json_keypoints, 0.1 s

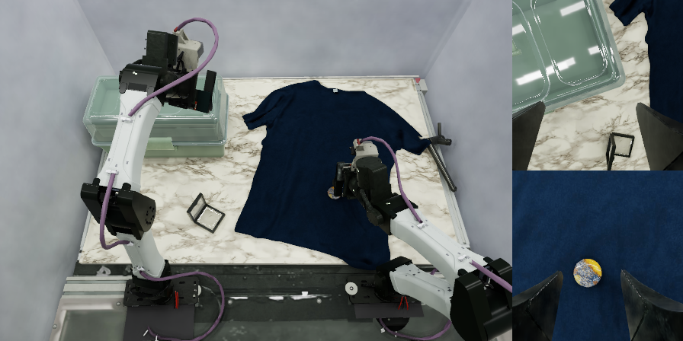R 289 -217 94, 80 11 -59, 9 -99 -7, 59. L 431 204 285, 62 -25 -74, -34 -94 4, 91. Camera -155 38 961, 49 0 -87, -1 -100 -1
{"right": {"points": [193.1, -230.1, 164.6, 285.3, -177.3, 96.1, 292.4, -256.2, 90.9]}, "left": {"points": [356.8, 234.9, 374.7, 412.3, 152.0, 287.8, 449.7, 256.9, 283.1]}}

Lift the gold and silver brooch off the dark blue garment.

{"right": {"points": [188.7, -209.3, 138.2, 292.0, -171.2, 76.0, 289.5, -250.6, 74.0]}}
